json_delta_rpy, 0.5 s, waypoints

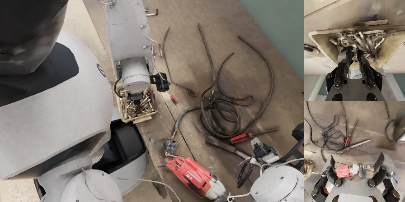R 460 -348 220, 55 14 -82, 26 -97 1, 120. L 205 36 37, -3 5 -100, -24 -97 -4, 12. Camera 145 -233 775, 14 30 -94, 91 -42 0

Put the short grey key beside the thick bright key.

{"left": {"position": {"x": 1.6, "y": -1.0, "z": -0.6}, "rotation": {"roll": -0.2, "pitch": -0.5, "yaw": 0.0}, "grip": 0.00}}
